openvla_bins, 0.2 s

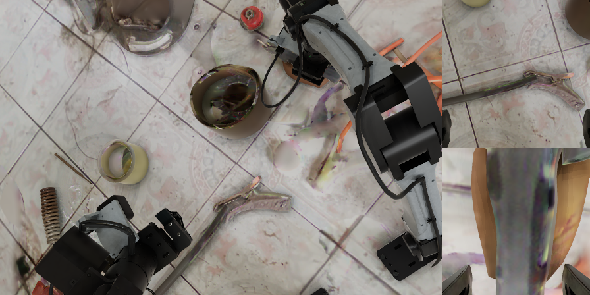R 224 -184 819, 28 16 95, 49 -87 0, 66. L -116 151 620, 7 -19 98, 77 -61 -18, 98. Camera 868, -34 -17 -92

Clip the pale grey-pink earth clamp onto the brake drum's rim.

119 124 102 128 128 128 171 128 128 128 128 128 128 255
